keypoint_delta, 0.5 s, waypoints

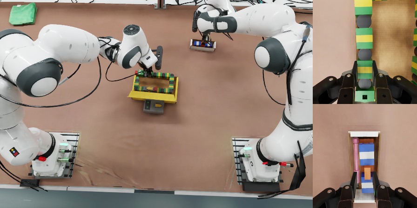R 284 1032 796, 0 100 0, 14 0 99, 30. L -39 1012 558, 19 98 -5, -11 -3 -99, 25. Camera 1094, -1 94 35, 100 1 0

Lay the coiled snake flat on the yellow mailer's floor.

R500500500501500504499500496 L505496475505501529500499480
